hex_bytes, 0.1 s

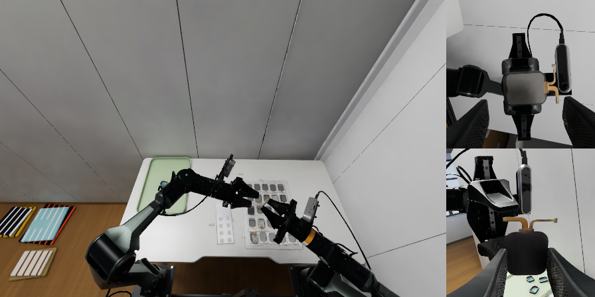R 152 569 245, -80 -17 58, 55 18 81, 33. L 103 555 261, 96 23 -17, 23 -97 3, 59. Camera 977, 1 76 65, 100 -1 0

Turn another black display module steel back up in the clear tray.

800800800800800800BC6806806824800800800661
